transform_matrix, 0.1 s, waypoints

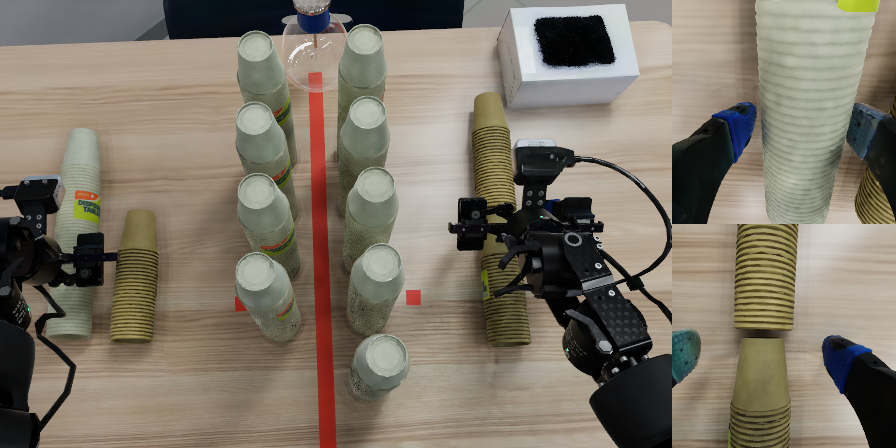R 383 -234 68, 57 -2 -82, -4 -100 0, 77. L 344 308 24, 14 0 -99, 1 -100 0, 57. Camera 131 -12 818, 31 -2 -95, -5 -100 0
right matrix: 0.822 -0.043 0.569 0.383 -0.036 -0.999 -0.023 -0.234 0.569 -0.001 -0.822 0.068; gripper: 0.077
left matrix: 0.990 0.014 0.139 0.344 0.013 -1.000 0.005 0.308 0.139 -0.003 -0.990 0.024; gripper: 0.057

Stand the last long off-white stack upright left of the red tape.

right matrix: 0.819 -0.040 0.572 0.383 -0.033 -0.999 -0.023 -0.234 0.572 0.000 -0.820 0.068; gripper: 0.078
left matrix: 0.989 0.015 0.146 0.346 0.016 -1.000 -0.001 0.306 0.146 0.003 -0.989 0.024; gripper: 0.040
